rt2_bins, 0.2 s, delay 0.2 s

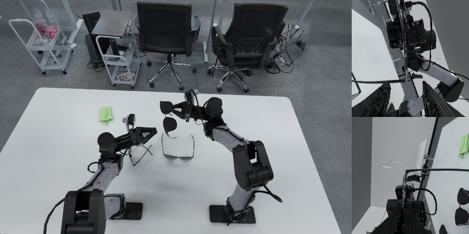R 377 40 275, 12 99 4, 15 2 -99, 2. L 273 105 254, 39 -92 8, -33 -6 94, 40. Camera -96 19 936, 54 0 -84, 3 -100 2

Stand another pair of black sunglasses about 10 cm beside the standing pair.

0 128 128 128 128 128 128 255 131 119 129 129 129 128 147
